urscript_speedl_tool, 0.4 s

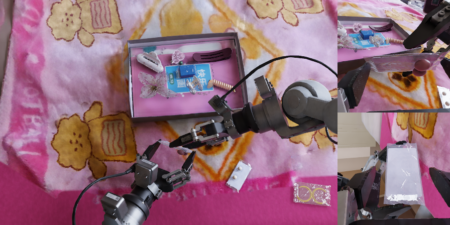R 23 918 249, -87 44 -23, 41 90 17, 72. L 20 924 250, 50 34 80, 86 -33 -40, 86. Camera 1055, 0 94 34, 100 0 0

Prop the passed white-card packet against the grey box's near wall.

speedl(in_tool([0.001, 0.000, -0.069, 0.01, 0.00, 0.00]), a=5) # right
rq_move(71) # right
speedl(in_tool([-0.001, -0.016, -0.021, 0.10, -0.08, -0.02]), a=5) # left
rq_move(64) # left
